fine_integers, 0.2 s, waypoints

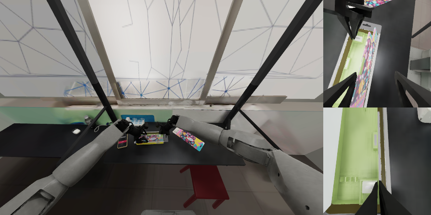R 630 78 40, -4 59 -81, 100 4 -2, 3. L 537 183 123, 6 -63 -77, -97 -23 11, 71. Base. Camera 154 60 746, 77 1 -64, 1 -100 0
63009,7800,4008,-18135,-18795,-5702,279,53655,18252,12333,20419,-15489,6209,7060,0,0,0

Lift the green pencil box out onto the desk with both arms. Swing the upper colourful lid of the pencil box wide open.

62866,7711,4009,-18288,-18784,-5769,11,49855,17980,11869,20498,-15505,6038,7049,-6,1,11
